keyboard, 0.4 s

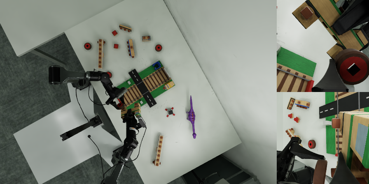R -45 1142 -83, -4 68 73, 38 68 -62, 31. L -114 1138 -36, 41 48 -78, -62 -48 -62, 51. Camera 1331, 0 100 4, 100 0 0

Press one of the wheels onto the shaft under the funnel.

R> x31 L> w1 x41
